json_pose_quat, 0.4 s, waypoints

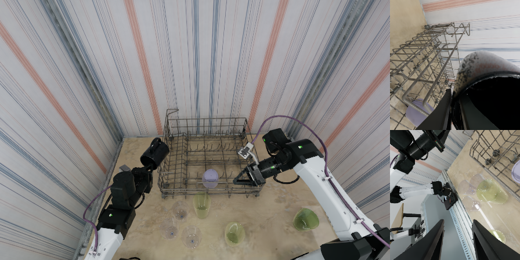R 240 -88 334, -12 85 -51, 60 -35 -72, 34. L 337 241 283, 93 -22 -30, 28 -11 95, 9. Camera -57 44 898, 70 2 -72, -1 -100 -3
{"right": {"position": [0.240, -0.088, 0.334], "rotation": [0.481, -0.815, -0.304, -0.108], "gripper": 0.034}, "left": {"position": [0.337, 0.241, 0.283], "rotation": [0.455, 0.642, 0.488, 0.377], "gripper": 0.009}}

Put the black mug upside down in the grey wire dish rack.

{"right": {"position": [0.252, -0.086, 0.353], "rotation": [0.592, -0.790, -0.160, -0.006]}, "left": {"position": [0.320, 0.168, 0.333], "rotation": [0.566, 0.645, 0.287, 0.427], "gripper": 0.000}}
